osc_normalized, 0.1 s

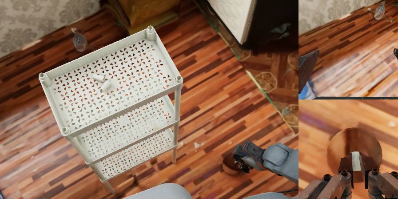R 259 -389 64, 26 22 -94, 64 -77 0, 12. L 658 450 382, 74 -32 -59, -37 -93 3, 101. Camera -2 -5 1658, 37 -8 -92, -32 -95 -5

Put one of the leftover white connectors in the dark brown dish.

[-0.001, -0.001, 0.002, 0.000, 0.000, 0.000, 1.00, 0.000, 0.000, 0.000, 0.000, 0.000, 0.000, -1.00]
